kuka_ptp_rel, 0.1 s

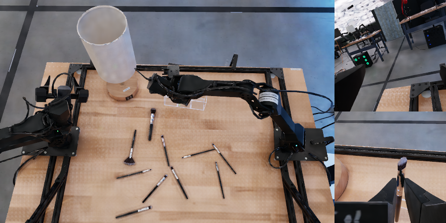R joints -13 131 111 -43 44 60, 237 30 136, 76 16 -63, 14 -99 -8, 7. L joints 19 1 4 -13 -84 13, 189 437 192, 97 22 -1, 20 -90 -39, 80. Camera -326 35 1025, 42 0 -91, 2 -100 1

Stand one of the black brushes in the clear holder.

R: PTP_REL {A1 0.11, A2 0.14, A3 -0.27, A4 0.31, A5 0.03, A6 0.11}
R: GRIP(0.0)
